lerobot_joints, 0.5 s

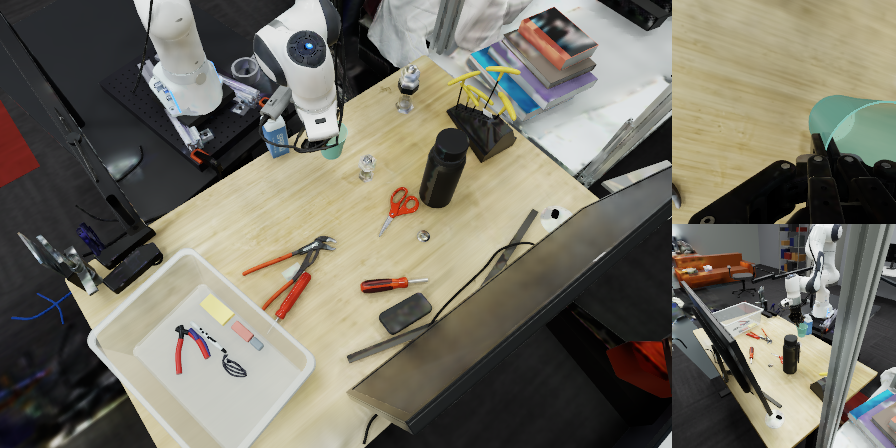R joints 65 0 -59 -148 16 146 -16, 422 68 143, -7 15 -99, -14 98 16, 5. Camera 900 -415 1029, -31 34 -89, 75 67 0
{"j1.pos": 64.7, "j2.pos": 0.4, "j3.pos": -58.7, "j4.pos": -148.3, "j5.pos": 16.1, "j6.pos": 145.8, "j7.pos": -16.4, "grip.pos": 5}

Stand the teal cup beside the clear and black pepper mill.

{"j1.pos": 69.8, "j2.pos": 4.4, "j3.pos": -53.3, "j4.pos": -145.4, "j5.pos": 23.9, "j6.pos": 145.6, "j7.pos": -12.4, "grip.pos": 0}
